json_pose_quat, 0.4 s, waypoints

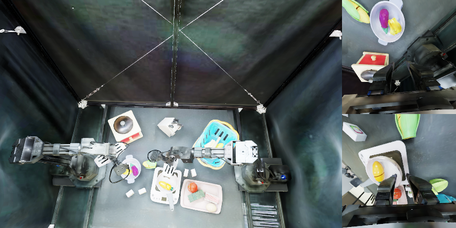R -7 -2 60, -22 6 -97, 92 -32 -23, 26. L 50 304 166, 10 11 -99, -64 77 3, 36. Camera -213 14 1235, 43 -1 -90, 2 -100 2
{"right": {"position": [-0.007, -0.002, 0.060], "rotation": [0.090, -0.808, -0.577, 0.073], "gripper": 0.026}, "left": {"position": [0.050, 0.304, 0.166], "rotation": [0.065, -0.338, 0.938, 0.038], "gripper": 0.036}}

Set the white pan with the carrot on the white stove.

{"right": {"position": [0.003, -0.004, 0.109], "rotation": [0.096, -0.809, -0.575, 0.070], "gripper": 0.033}, "left": {"rotation": [0.065, -0.338, 0.938, 0.037]}}
